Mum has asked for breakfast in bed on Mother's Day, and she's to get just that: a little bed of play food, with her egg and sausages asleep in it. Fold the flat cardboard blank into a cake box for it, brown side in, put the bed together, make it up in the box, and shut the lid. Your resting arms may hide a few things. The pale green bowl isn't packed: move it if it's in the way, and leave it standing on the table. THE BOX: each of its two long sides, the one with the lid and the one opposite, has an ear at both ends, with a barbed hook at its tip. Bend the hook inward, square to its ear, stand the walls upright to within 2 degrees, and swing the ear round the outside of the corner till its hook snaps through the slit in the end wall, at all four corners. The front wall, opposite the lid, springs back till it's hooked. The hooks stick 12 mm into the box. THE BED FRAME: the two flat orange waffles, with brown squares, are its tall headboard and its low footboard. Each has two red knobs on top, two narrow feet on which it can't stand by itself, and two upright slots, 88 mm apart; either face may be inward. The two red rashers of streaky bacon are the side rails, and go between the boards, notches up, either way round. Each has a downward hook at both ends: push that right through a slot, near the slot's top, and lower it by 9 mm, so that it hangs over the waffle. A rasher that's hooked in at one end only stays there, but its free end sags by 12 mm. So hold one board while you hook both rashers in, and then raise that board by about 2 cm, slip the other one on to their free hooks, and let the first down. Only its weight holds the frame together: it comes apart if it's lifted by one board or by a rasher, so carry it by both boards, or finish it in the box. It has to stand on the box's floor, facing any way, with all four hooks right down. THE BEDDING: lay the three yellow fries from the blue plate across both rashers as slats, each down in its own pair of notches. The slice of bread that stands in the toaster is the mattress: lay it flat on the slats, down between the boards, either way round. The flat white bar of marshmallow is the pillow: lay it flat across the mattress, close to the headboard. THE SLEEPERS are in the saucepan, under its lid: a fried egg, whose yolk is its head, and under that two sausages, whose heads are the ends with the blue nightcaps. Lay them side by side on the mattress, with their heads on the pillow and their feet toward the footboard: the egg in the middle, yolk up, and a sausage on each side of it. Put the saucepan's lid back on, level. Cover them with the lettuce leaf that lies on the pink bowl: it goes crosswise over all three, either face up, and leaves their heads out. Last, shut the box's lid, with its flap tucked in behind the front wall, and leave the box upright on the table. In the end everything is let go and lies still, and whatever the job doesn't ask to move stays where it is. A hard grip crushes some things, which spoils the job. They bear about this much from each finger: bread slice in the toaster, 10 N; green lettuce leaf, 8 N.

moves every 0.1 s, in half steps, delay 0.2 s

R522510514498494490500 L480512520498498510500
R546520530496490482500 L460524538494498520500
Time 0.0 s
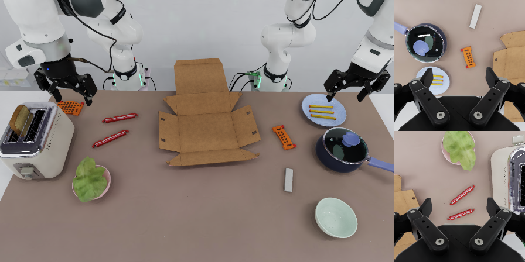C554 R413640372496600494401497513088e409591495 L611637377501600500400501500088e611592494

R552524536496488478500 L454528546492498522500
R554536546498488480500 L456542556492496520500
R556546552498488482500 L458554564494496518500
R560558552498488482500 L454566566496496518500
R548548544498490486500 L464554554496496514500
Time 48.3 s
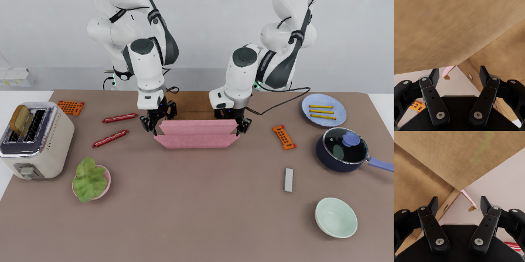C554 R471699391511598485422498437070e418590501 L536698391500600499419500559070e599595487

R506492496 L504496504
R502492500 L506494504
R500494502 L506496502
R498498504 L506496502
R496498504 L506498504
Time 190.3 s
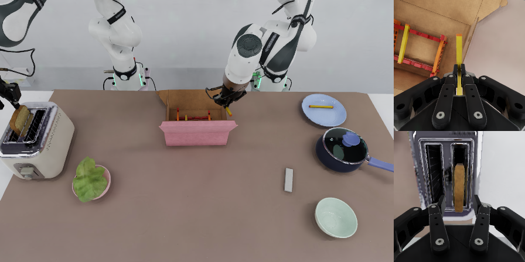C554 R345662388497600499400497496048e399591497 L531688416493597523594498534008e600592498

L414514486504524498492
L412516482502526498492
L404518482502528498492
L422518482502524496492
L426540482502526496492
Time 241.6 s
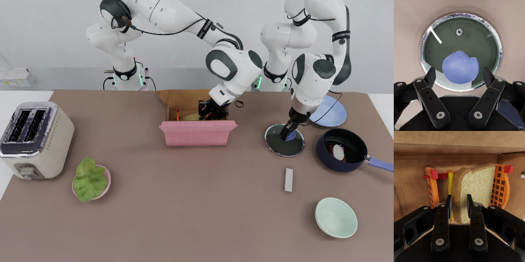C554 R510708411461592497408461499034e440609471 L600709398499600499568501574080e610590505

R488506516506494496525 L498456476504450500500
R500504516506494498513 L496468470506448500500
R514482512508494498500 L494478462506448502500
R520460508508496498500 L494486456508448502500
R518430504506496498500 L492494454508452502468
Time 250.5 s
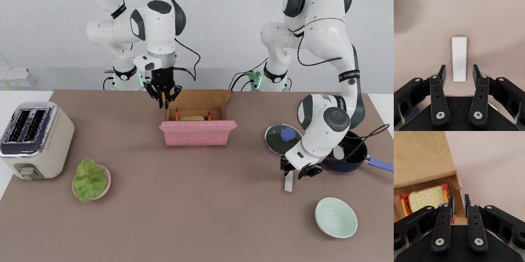C554 R474679404497597476402501518009e416589520 L594714353500600501404500526048e604606464

R568524470486486504500
R570530470486484502500
R572534468484482504500
R580540466482480504500
R566534474486484502500
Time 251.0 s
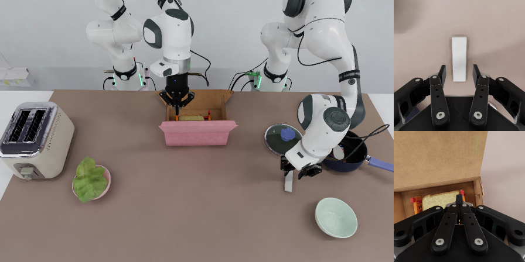C554 R486683400498595470401501511000e419589512 L594714353500600501404500526048e604606464

R556550478488484502500
R544560478488484502500
R538568480488484502500
R532556486490486500500
R522552492492490500500
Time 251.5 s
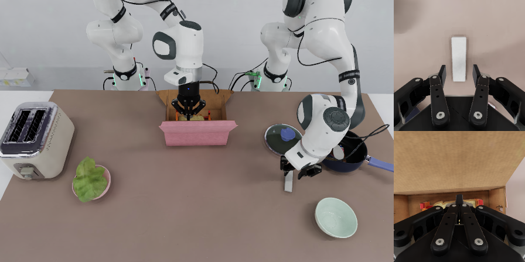C554 R496693396499593462400499502000e421591501 L594714353500600501404499526048e604606464

R512544498494492500500
R508536500494494500500
R506532502494494500500
R504528502494494500500
R504526504494494500500
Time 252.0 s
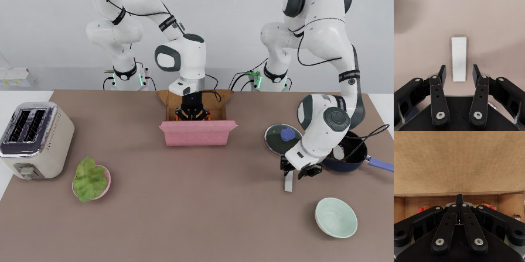C554 R498702394499592462400499500000e422592494 L594714353500600501404499526048e604606464

R504524504494494500500
R502524506496494500500
R502524506496494500500
R502520506494494498500
R502514504494494498500
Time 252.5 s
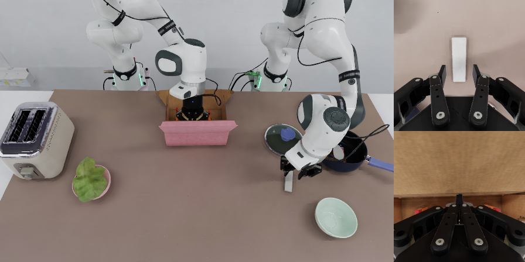C554 R499706394499592462400499500000e422593491 L594714353500600501404499526048e604606464

R500508506494494498500
R500504504494494500500
R498502504494494500500
R498502504494494500500
R498502506496496500500
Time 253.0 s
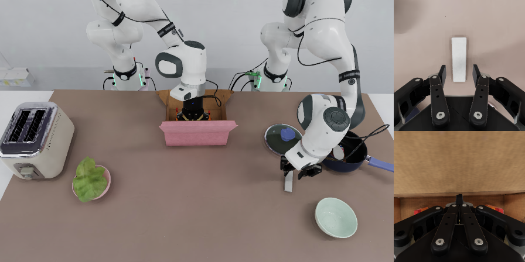C554 R499707394500592461400499500000e422594490 L594714353500600501404499526048e604606464

R496500504
R494498502
R494494500
R494494500
R496494500
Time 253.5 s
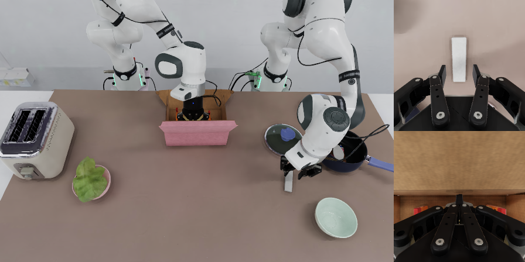C554 R500708395501592460400500498000e422594490 L594714353500600501404499526048e604606464

R496494500
R496494502
R498494502
R498496502
R498498502
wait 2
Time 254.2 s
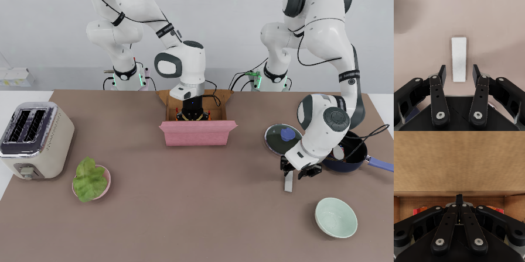C554 R499707395500591459400500498000e422593490 L594714353500600501404499526048e604606464

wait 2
R502506502
R502512502
R502514502
R502518500
R504522500
R506522498
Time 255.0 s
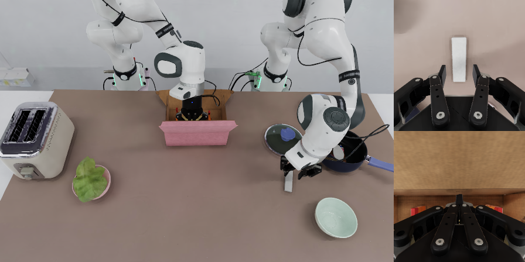C554 R498708395500591459400499498000e422593491 L594714353500600501404499526048e604606464

R508526498
R510528496
R512528494
R512526494
R514524492
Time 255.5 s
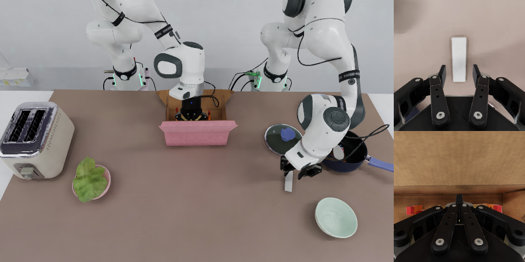C554 R497710396499591458400498499000e422593491 L594714353500600501404499526048e604606464

R514522496504498496500
R514520498504498496500
R514520502
R512518506
R512516508
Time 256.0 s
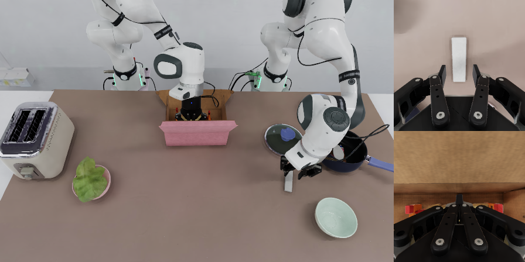C554 R497711397499591458400498498000e422593490 L594714353500600501404499526048e604606464

R512514510
R512514508
R512512508
R510510506
R510510506
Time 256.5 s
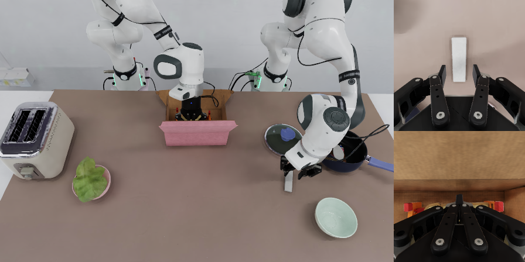C554 R497712398500591458400499498000e422593490 L594714353500600501404499526048e604606464

R510510504
R510510504
R510508504
R510508504
R508508502
R506508502
R504508500
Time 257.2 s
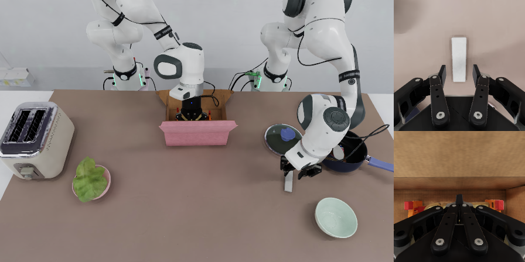C554 R498712398500591459400499498000e422593490 L594714353500600501404499526048e604606464

R504508498
R504506498
R502504498
R502504498
R502502498
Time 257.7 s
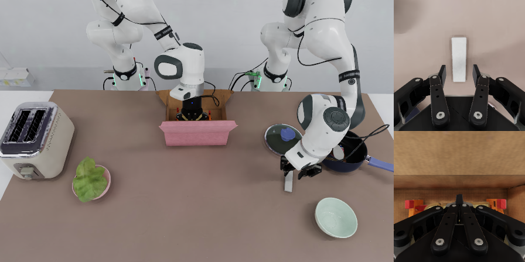C554 R499712399501591459400500498000e422593490 L594714353500600501404499526048e604607464

R502502498
R502480494 L500526500
R502456492 L502554502
R502428492 L502560504
R498402494 L500554504
R492382498496496506500 L500540502
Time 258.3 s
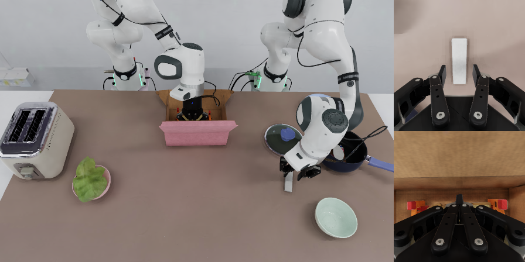C554 R500711398502592461400502499000e422593491 L594719353500600500403500526048e604607463

R468376508498504508500 L498518502
R448376520502512508500 L498504502
R436388526504514508500 L500498502
R418404530506516508500 L500496502
R402422532508516506500 L500496502
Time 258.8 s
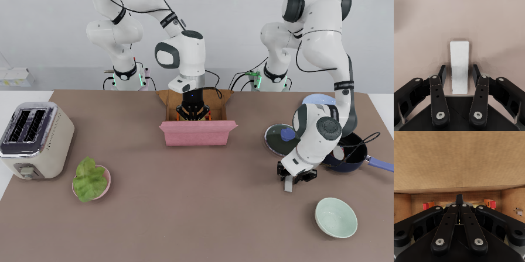C554 R499697397502593464400503503000e421591498 L594725353500600501404500526048e604609461

R394434532510516506500 L498496502
R388446538512516504540 L498496502
R384454544512516504540 L498496502
R386458548512516504540 L500496502
R386460552510514502540 L500496502
